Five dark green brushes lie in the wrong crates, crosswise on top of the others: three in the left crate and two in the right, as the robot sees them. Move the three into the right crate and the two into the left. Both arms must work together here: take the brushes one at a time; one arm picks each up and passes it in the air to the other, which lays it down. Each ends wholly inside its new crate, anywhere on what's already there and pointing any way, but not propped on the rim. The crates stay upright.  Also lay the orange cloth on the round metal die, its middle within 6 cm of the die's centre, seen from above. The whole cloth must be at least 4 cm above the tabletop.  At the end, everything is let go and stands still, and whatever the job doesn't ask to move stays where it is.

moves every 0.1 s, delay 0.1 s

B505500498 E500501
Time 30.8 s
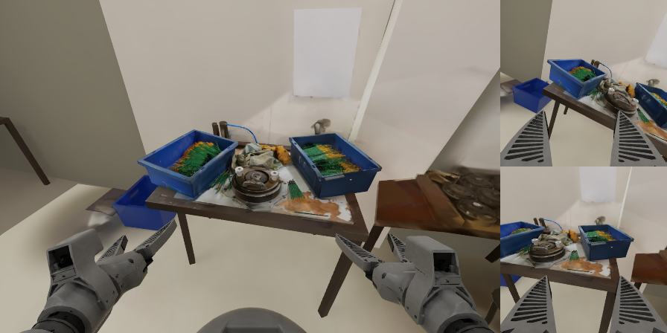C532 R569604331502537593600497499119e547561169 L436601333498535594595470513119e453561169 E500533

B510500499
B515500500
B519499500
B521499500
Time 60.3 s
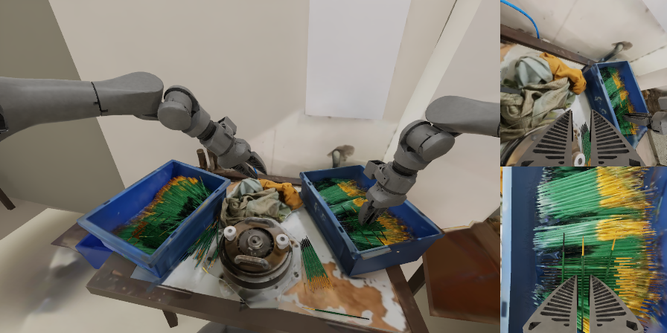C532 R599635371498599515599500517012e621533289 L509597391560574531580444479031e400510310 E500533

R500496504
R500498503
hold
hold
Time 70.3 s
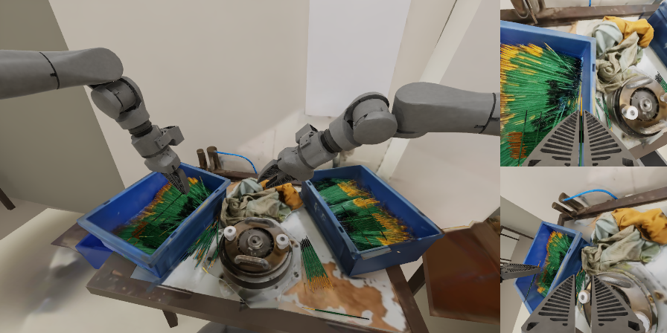C532 R509596378447575540583556506027e620528290 L444614384525596514588484455004e396503305 E500533

R500503503 L487507502501502503500
R500503503 L482515502502503505500
R500503504 L478524496500504505500
R501503504 L487516496499502503500
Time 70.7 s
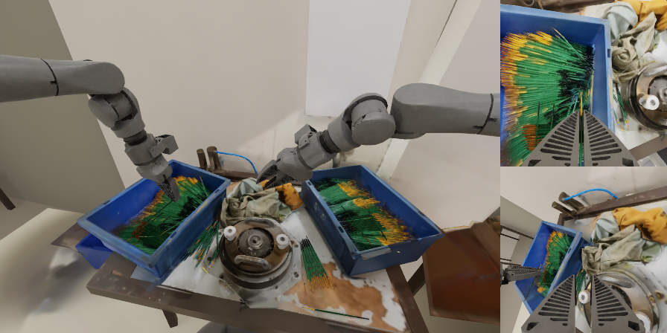C532 R508596378447575539583556506027e620528291 L435620384519597514587490452004e397503305 E500533

R500503503 L491518497500502502500e503499503
R500504503 L487527498500502503500e504501504
R500504503 L486526502501503504500
R501503503 L493516501501502502500
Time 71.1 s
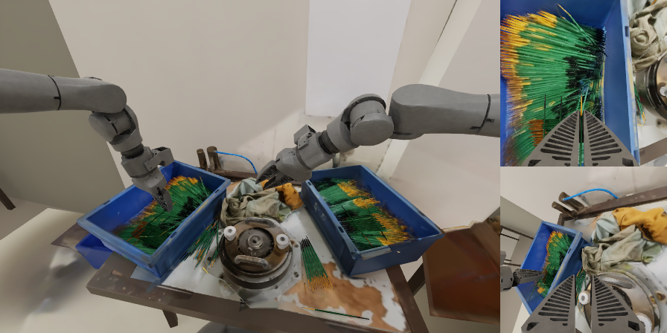C532 R508597378447575540583556506027e619528291 L428630382514598513586495449004e397504306 E500533

R501503503 L496521498500501502500
R500504504 L494530499500502503500
R500504504 L494529497499502502500
R500504502 L498525498500501501500
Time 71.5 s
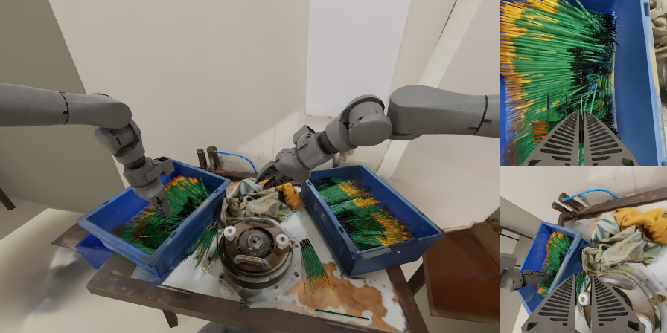C532 R508597379447575540583556506027e619528292 L425639382510599514585499447004e398508308 E500533

R500504502 L500525499500501501500
R499505502 L500522498
R499505502 L501516499
R500505502500500500505 L502508499500500500514
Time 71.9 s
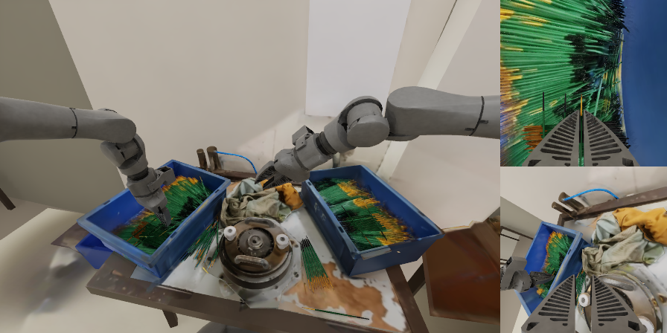C532 R507598379447574540583556506027e619528292 L424647382508599514584500446004e399512309 E500533

R500505502500500500505 L502503499500500500512
R500505501 L502495499500500500508
R500505501 L501490499
R500505502 L494484499499500499505
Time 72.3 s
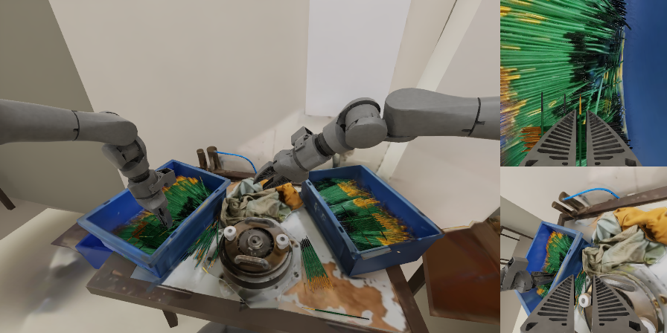C532 R506599380446574540582556506030e618529293 L424648382508599514584501446015e399512310 E500533

R500504502 L489483499
R501504501 L490488499
R501504501 L490495498500500500508
R501503501 L488499497500500500508
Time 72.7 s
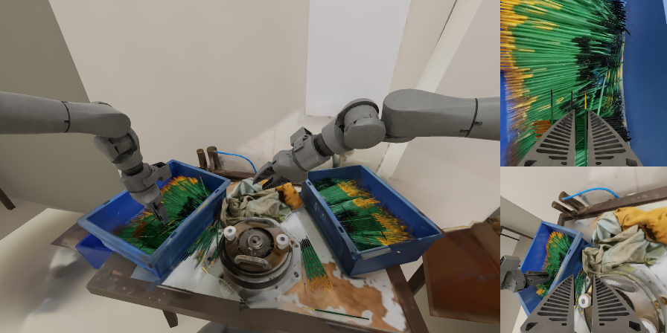C532 R506599380446574540582556506030e618529293 L420643382508599513584500446020e398510308 E500533

R501503501 L489500498500500500505
R501502501 L493499500
R500502501 L495499500
L495499500
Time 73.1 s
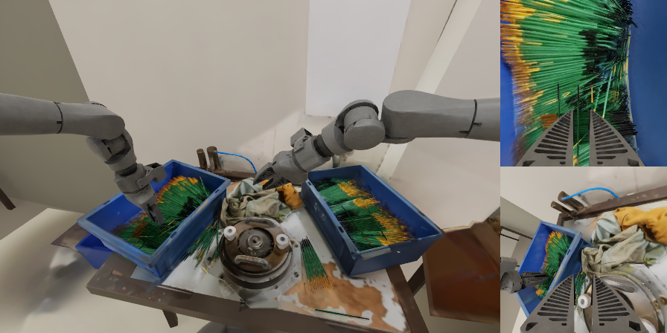C532 R506600380446574540583556506030e618529293 L416643381508599513584501446026e396509307 E500533

L495499500
L495500501
L495500501e501496501
L497500500
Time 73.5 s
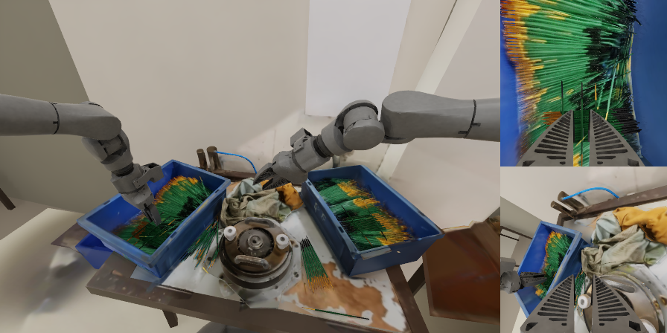C532 R506600380447574540583556506030e618529293 L413643381507599513584501446026e396509306 E500533

L503496503
L504497502
L503499501
L503499500
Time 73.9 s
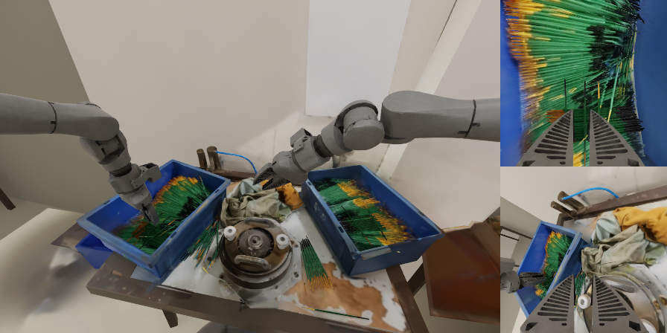C532 R506600380447574540583556506030e618529293 L412643381507599514584501446026e396508306 E500533

L503499500
L502500500
hold
hold
hold
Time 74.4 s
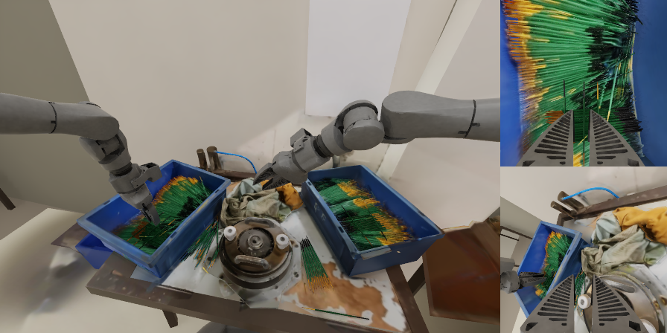C532 R506600380447574540583556506030e618529293 L413643382508599514584501446026e396508306 E500533

hold
L505503504
L509507508500499499500
L509512510500499500495
L507516509500499500495
L505515506500500500495
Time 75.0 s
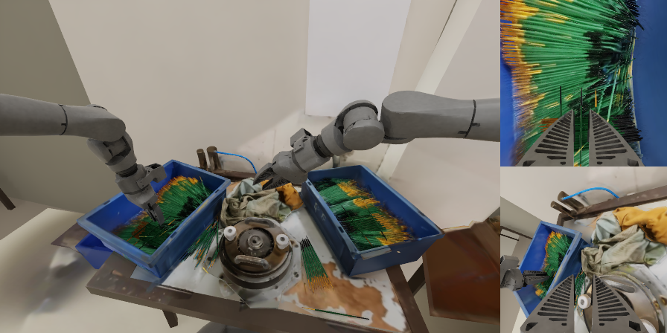C532 R506600380447574540583556506030e618529293 L416646384509599514585500447022e399510309 E500533

L502514503
L500510501
L500507501
L499503501500500501495
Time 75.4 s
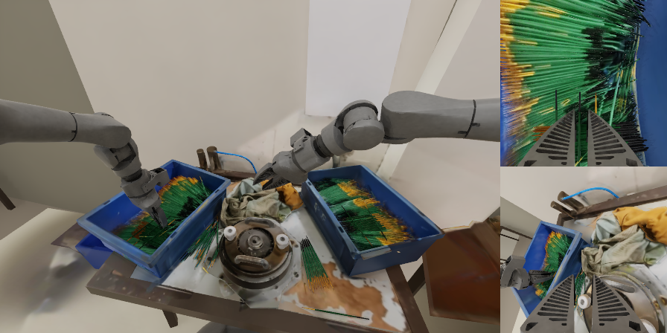C532 R506600380447574540583556506030e618529293 L417650385509599513585499447019e401513311 E500533

L499501501500500501495
L499500501500499500494
L498500501500499500495
L498501500500500500495
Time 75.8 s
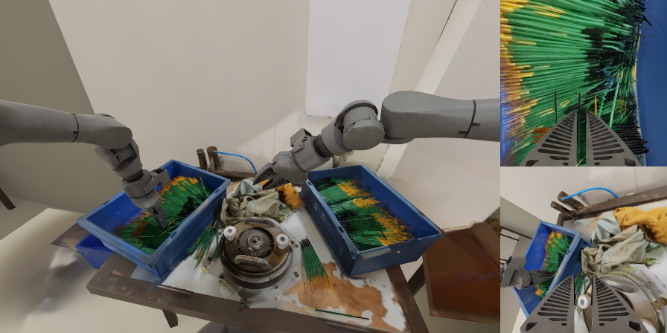C532 R506600380447574540583556506030e618529293 L418651385509599513585499447011e401513312 E500533

L498501500500500500495
L499500500500500500495
hold
hold
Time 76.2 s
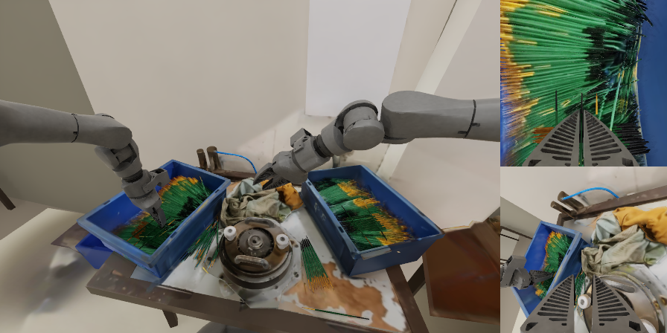C532 R506600380447574540583556506030e618529293 L417651385509599513585499447003e401513311 E500533

hold
L500491500500500500507
L500482500
L500473500
L500467500
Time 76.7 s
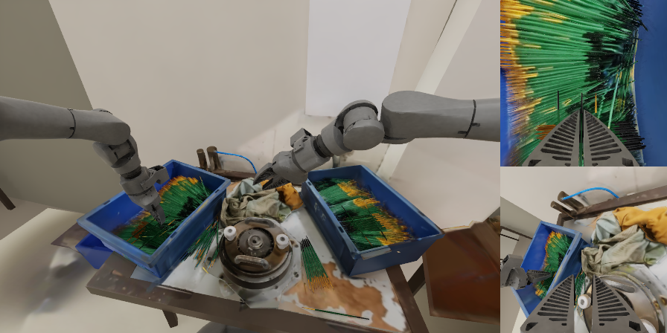C532 R506600380447574540583556506030e618529293 L417647385509599514585499447003e401511311 E500533

L500478501
L500491501
hold
hold
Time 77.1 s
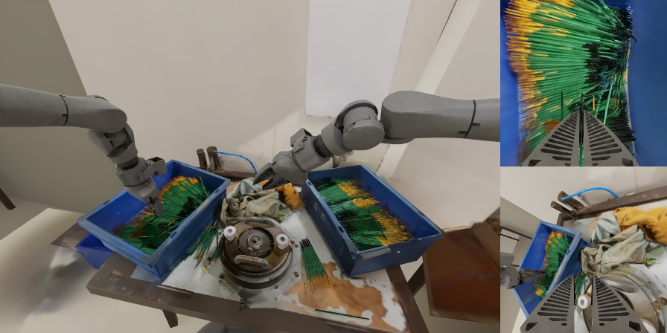C532 R506600380447574540583556506030e618529293 L417640386509599514585499447003e400507309 E500533

L500488499499499499500
L501477499
L508461503500498495500
L517451503500496492500
L527452505500495491500
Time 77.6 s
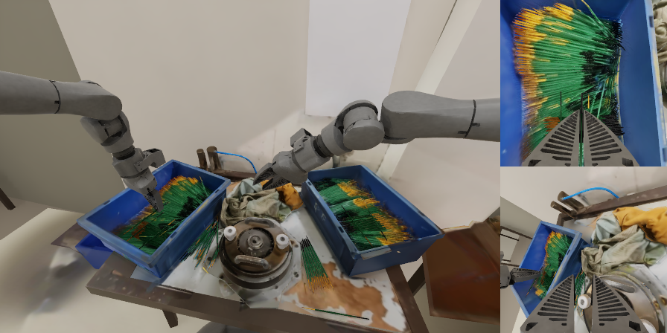C532 R506600380447574540583556506030e618529293 L420629385514598513586495449003e399503307 E500533

L536458506500494490500
L536472506500495491500
L532483505500496492500
L533487504500496493500
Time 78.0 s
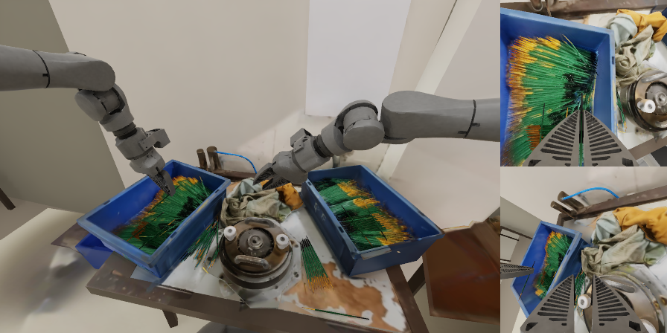C532 R506600380447574540583556506030e618529293 L434614388526595514588482456003e399498305 E500533

L534492504500496493500
L534496503500496493500
L535497505500496493500e505498504
L522498504500498496500e506495503
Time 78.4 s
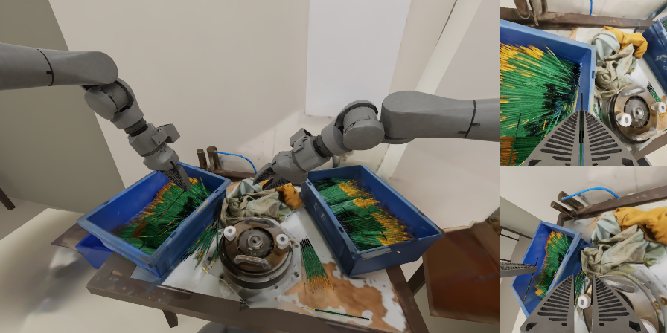C532 R506600380447574540583556506030e618529293 L448611388536592515588472461003e399499306 E500533

L522497507502498497500
L532498507502496494500
L537500505501496493500
L521501503500497496500
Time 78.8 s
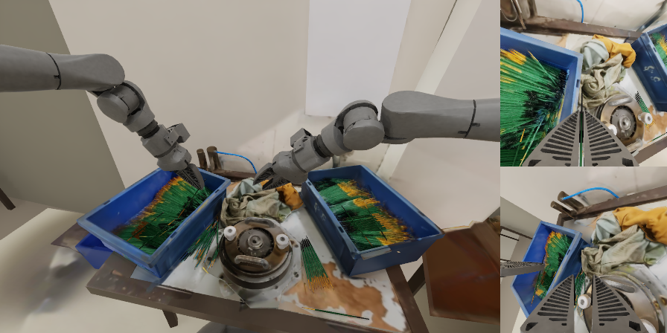C532 R506600380447574540583556506030e618529293 L460610390542589518587466465003e401499307 E500533

L522501503500497496500
L532500505501497495500
L538500505501496494500
L523500503500498496500
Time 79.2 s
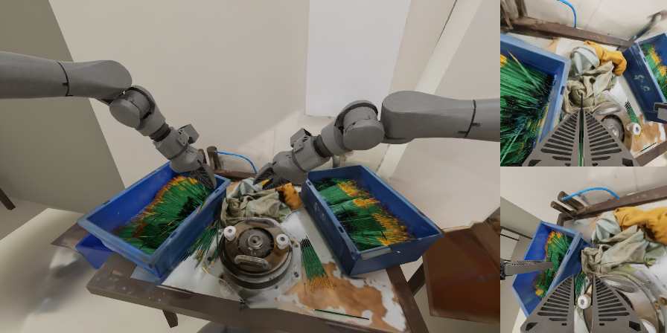C532 R506600380447574540583556506030e618529293 L471610391547586521586460469003e401500308 E500533

L523499502500498496500
L532497503501497495500
L538497503501496494500
L523499502501497496500e498509502
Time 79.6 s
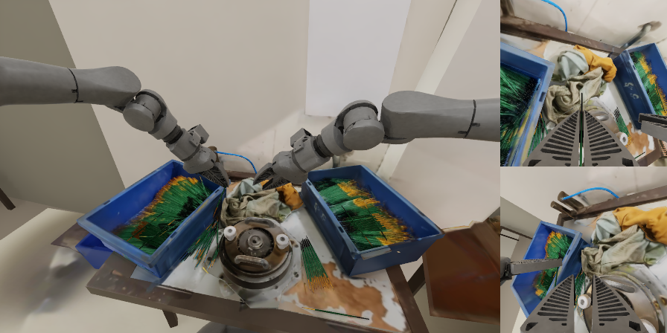C532 R506600380447574540583556506030e618529293 L482609392552582523585455472003e402502309 E500533

L522498501501498497500e498509502
L529497500500496496500
L536494500500496494500
L533491499500497495500
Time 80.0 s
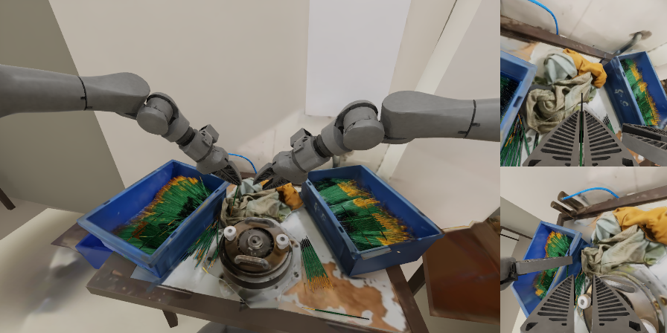C532 R506600380447574540583556506030e618529293 L493606393556579527583450476003e402504309 E500533

L527490498500498497500
L523490499
L518491499501499498500
L515492499e499505501
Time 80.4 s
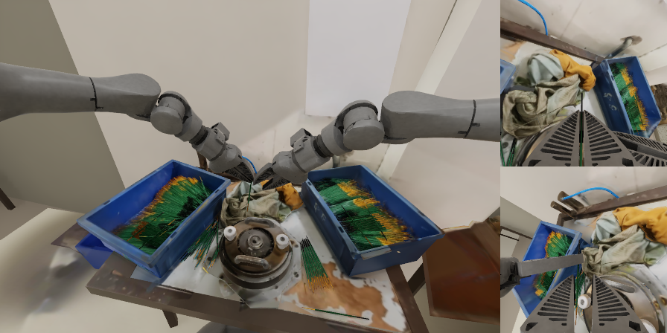C532 R506600380447574540583556506030e618529293 L503603392558576528581446478003e403504311 E500533

L509495500e498505501
L509496497499499499500
L513489496
L510490498
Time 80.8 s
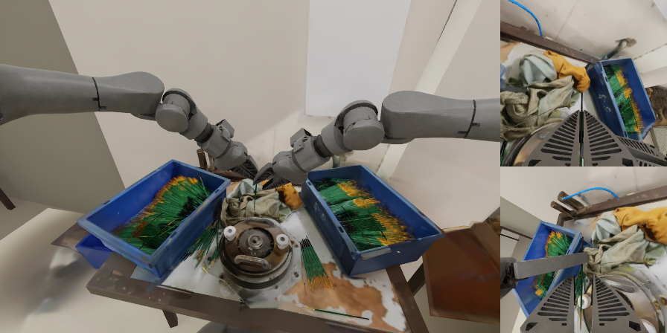C532 R506600380447574540583556506030e618529293 L508600391559575529581445478003e403505311 E500533

L505495500
hold
hold
R500500500500500500470
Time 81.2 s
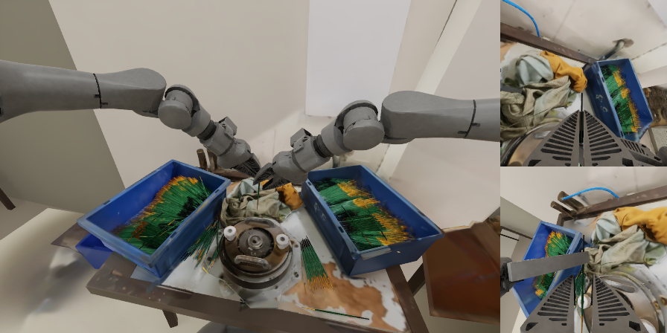C532 R506600380447574540583556506030e618529293 L509598391559575529581445478003e403504311 E500533

R500500500500500500470
R500500500500500500488
hold
hold
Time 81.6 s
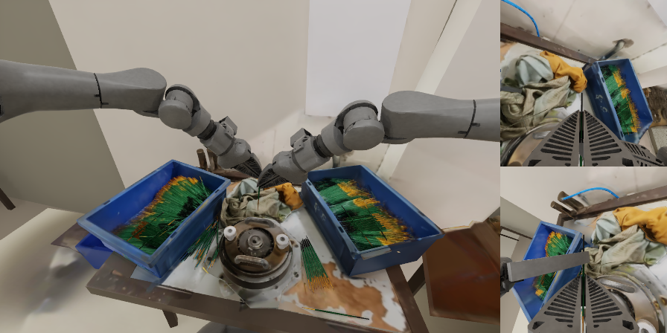C532 R506600380447574540583556506004e618529293 L509598391559575529581445478003e403504311 E500533

hold
L500499500500499500521
L499499499500499500521
R509501499500499499497 L494495498500500500514
R519501499499499497497 L490491497
R530501499499499495497 L492493496
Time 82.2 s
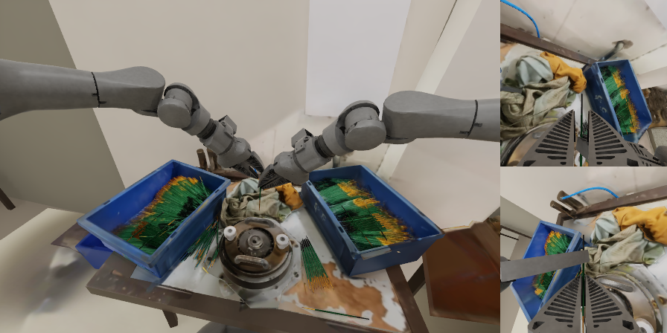C532 R508600380447575539583555506004e618529292 L509596390559575530581445479023e402503310 E500533

R536501499498498494497 L495496497
R532501499498498494497 L497499498
R532501500499498494497 L497499498
R535502498498498494497 L497499497
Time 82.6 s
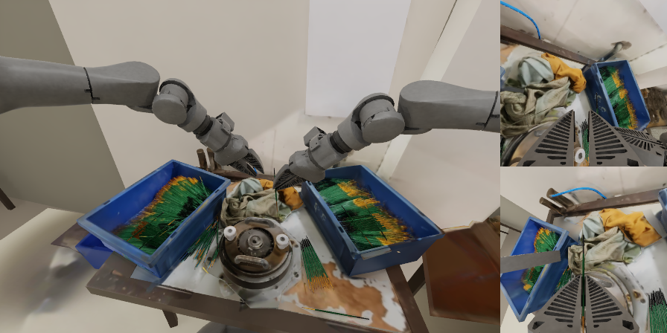C532 R520601379452580536587549507004e620527290 L507594390559575530581445479023e401502309 E500533

R540502499498499493497 L496499497
R526501500499499495497e503503496 L497500498
R526501499499499495497e502504496 L497500498
R533506497498498494497 L497500498
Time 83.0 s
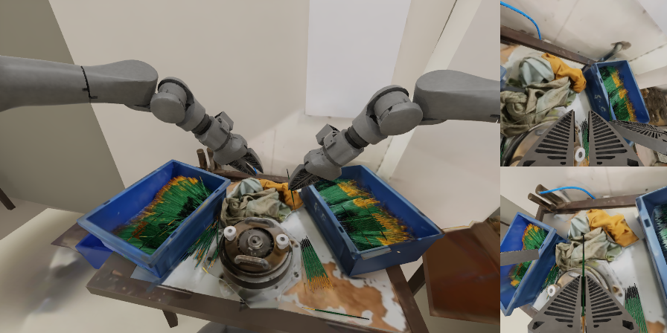C532 R533602378458584533590542508004e622527288 L507594390559575530581445479023e401502308 E500533

R539505498498498493497 L497499498
R525500500499499496497 L498500498
R526501501499499496497 L498500498
R533503499499498494497 L498501498
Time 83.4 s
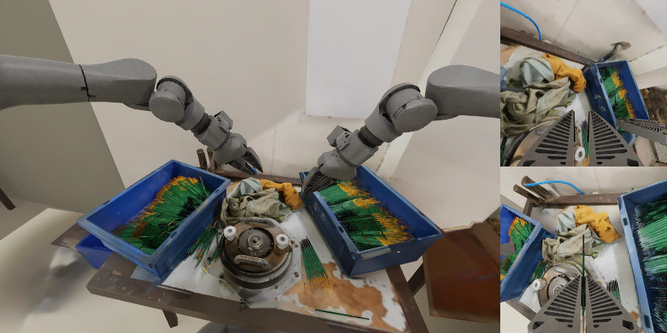C532 R544604377463588530593536509004e622527286 L506593390559575530581445479023e400502308 E500533

R538504499498498493497 L498501498
R525503499498499495497 L499501498
R525505499499499495497 L499502498
R531507498498499494497 L500503500
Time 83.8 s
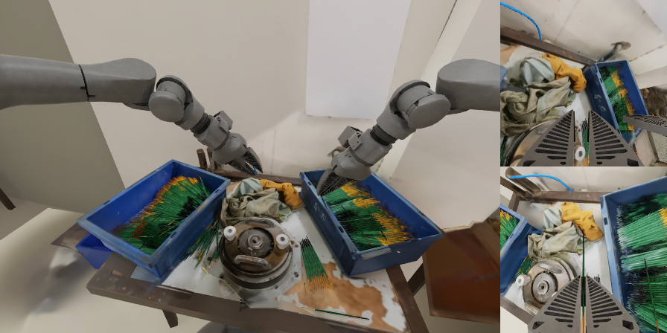C532 R556606376469591527595529510004e622526286 L506593389559575530581445479023e400502308 E500533

R537508497497499493497 L501503500
R525504499499499495497 L501503500
R524506499499499495497 L502503501500499500505
R531510498498498494497 L502503501500499500505
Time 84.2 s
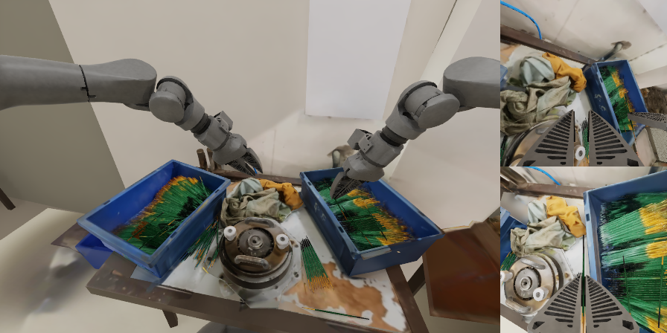C532 R568608375476594525597522510004e622526286 L506593389559575530581445479024e400502308 E500533

R536512497497498493497 L502503502
R522509497498499496497 L501503501
R520511497498499496497 L501503502
R527516497498499494497 L502502503
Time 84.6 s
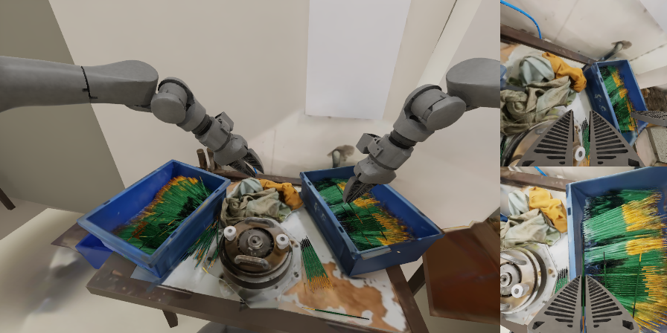C532 R579613374483596522598515512004e622526287 L507594389559575530581445479027e401502308 E500533

R532519497497499493497 L502503503
R519513497498499496497 L501502502e499505501
R516516498498499496497 L501502502
R519523499498499495497 L500506502
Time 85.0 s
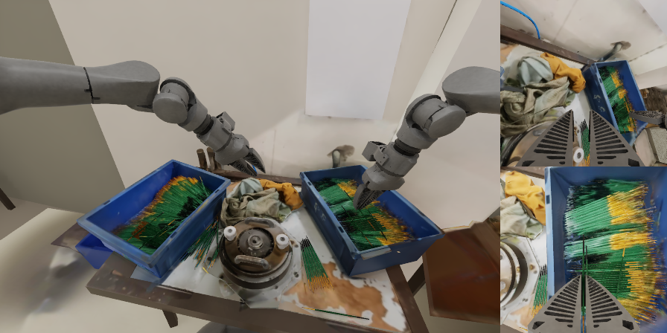C532 R590619373491598519599507512004e621528288 L508594390559575530581445479027e401503309 E500533

R517522498498499496497 L499505502
R510522498499500497497 L501504502
R507524499499500497497e498501503 L501504502
R504520500e498499504 L502504502
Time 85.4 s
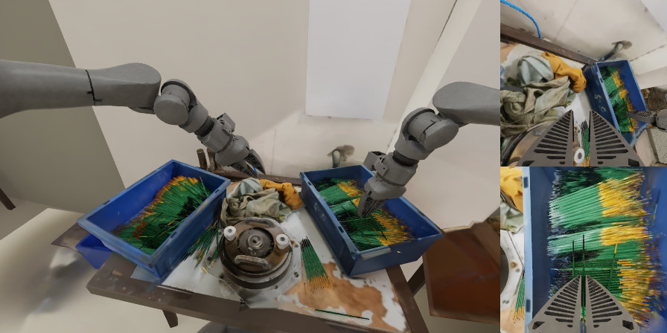C532 R596629372496599516599502513004e621530289 L508595390559575530581445479027e401504309 E500533

R500509505501499499497 L502504503
R500503505501500499514 L502504503
R500502501500500499513 L501503504
R501493500500501500511 L501503504500500499505
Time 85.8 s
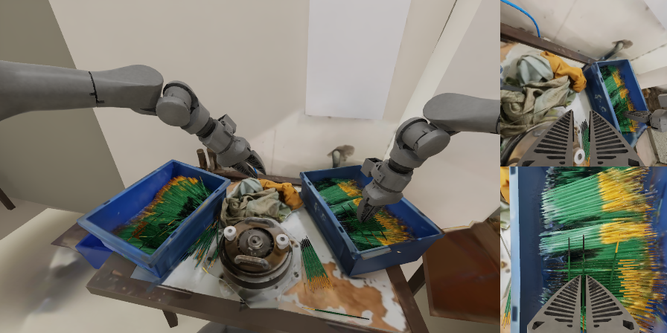C532 R597633373498599516599500513009e620530289 L509596390559575530581445479027e402504310 E500533

R501486500 L502503503500500499505
R510483501499505500506 L502504501
R516485503500509500506e501488499 L502504500
R515489503500508500500e501489498 L501503501
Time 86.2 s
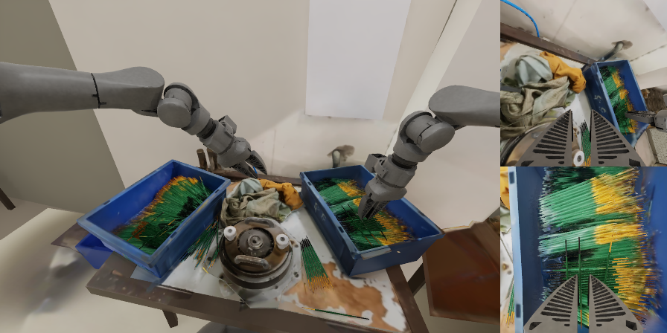C532 R599629372499599515600500508018e620528289 L509597390560575529580444479031e402505310 E500533

R512489509502507501507 L501502502
R511495507501506501507 L501502502
R511500503500506500500 L500502502
R508500502500505500500 L500502502
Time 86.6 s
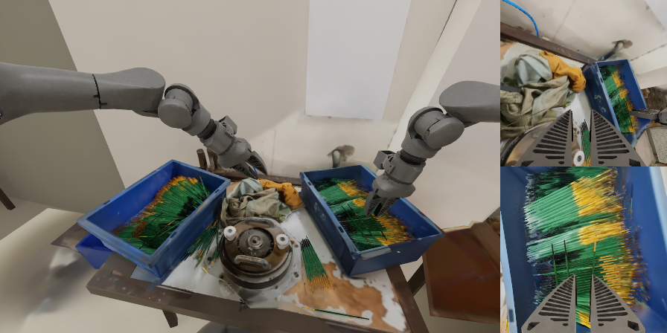C532 R605627374500599516600500499025e621526289 L510597390560575529580444479031e402505310 E500533

R506500502500504500500 L500501502
R505499502500503500500
R505499502500503501500
R505500502500503501500
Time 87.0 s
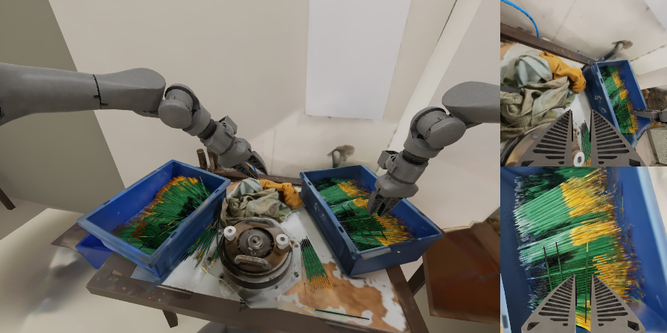C532 R608627374501599516600500494025e621526289 L510597391560575530580444479031e403505311 E500533

R504500502500503501500e500494500 L500501500
Re500493500
R498495505
R497496504
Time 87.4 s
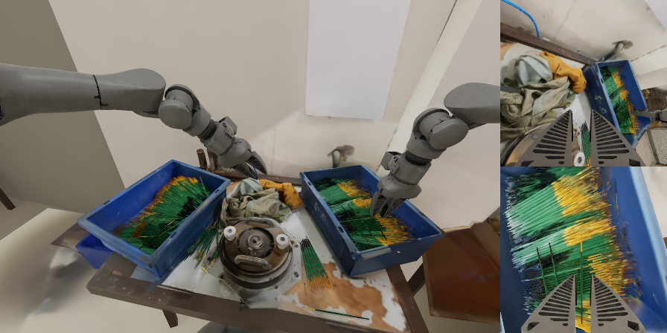C532 R610628374502599515600500492025e621525289 L510597391560575530580444479031e403505311 E500533

R497499501
R497499501
R498499501
hold
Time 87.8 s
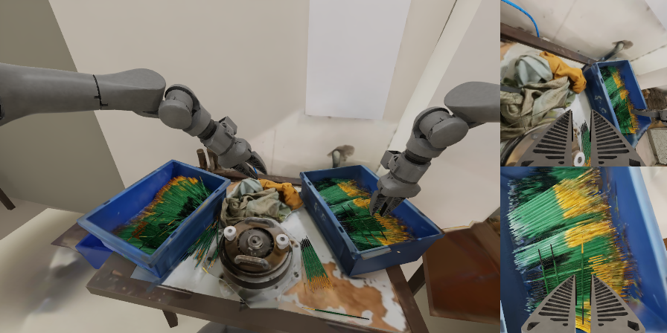C532 R609627375501599516600500491025e621525289 L510597391560575530580444479031e403505311 E500533

hold
R499507502500500500495
R499514505500499500495
R501518503
R502517501
